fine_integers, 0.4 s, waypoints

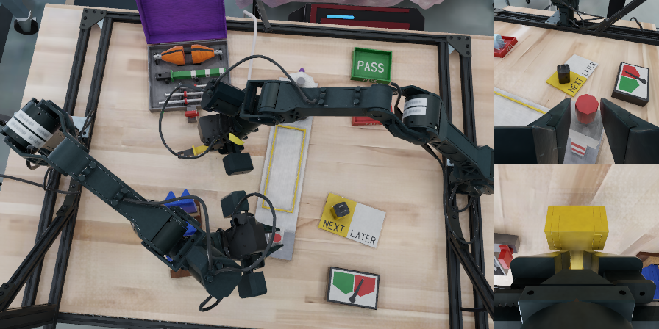R 30 121 49, -18 52 -84, -94 -34 -1, 14. L -180 -24 153, 24 -83 -50, -96 -28 1, 26. Camera -258 27 964, 26 2 -97, 8 -100 0
2986,12097,4865,-22344,15646,6563,1367,-17970,-2363,15289,18477,-13735,10557,2557

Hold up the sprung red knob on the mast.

3056,12056,4838,-22377,15698,6595,0,-17951,-2356,15313,18372,-13783,10589,262
